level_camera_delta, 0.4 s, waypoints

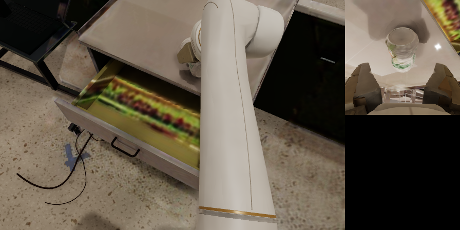R 74 471 469, -12 82 57, -95 8 -31, 99. Camera 1330, 0 86 50, 100 0 0

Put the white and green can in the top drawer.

R491559540500500500501
